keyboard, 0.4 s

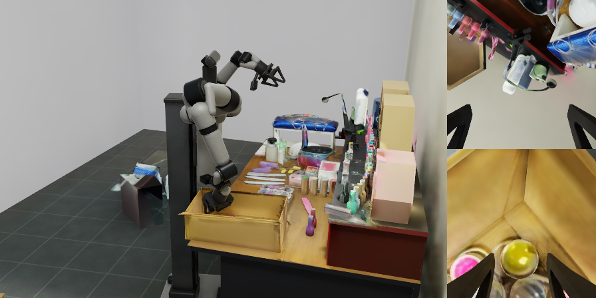R -44 856 1653, -30 87 39, 79 0 61, 49. L 259 481 2214, 79 61 -6, -24 41 88, 89. Base. Camera 890, 0 34 94, 100 0 0

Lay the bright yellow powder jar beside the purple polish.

R> a2 f10 s1 L> x1
